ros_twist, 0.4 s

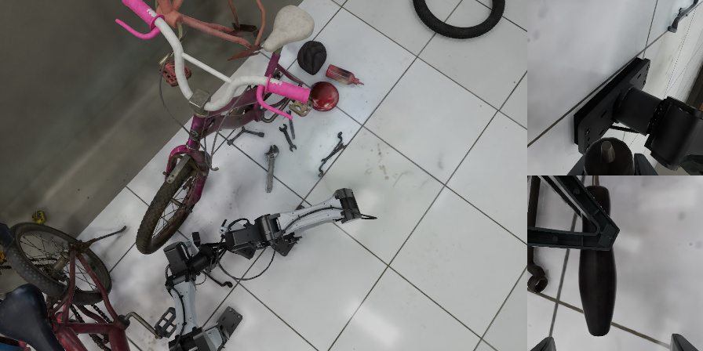R 114 -70 158, 22 35 -91, 23 -92 -30, 52. L 163 -31 114, -28 -83 -49, 12 -53 84, 19. Camera 6 -77 1420, 15 -18 -97, -81 -59 -1

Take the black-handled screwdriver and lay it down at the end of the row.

right_twist: {linear: {x: -0.001, y: 0.000, z: 0.000}, angular: {x: 0.01, y: 0.00, z: 0.00}}
right_gripper: {position: 0.053}
left_twist: {linear: {x: -0.002, y: 0.000, z: 0.000}, angular: {x: -0.01, y: 0.01, z: 0.01}}
left_gripper: {position: 0.000}
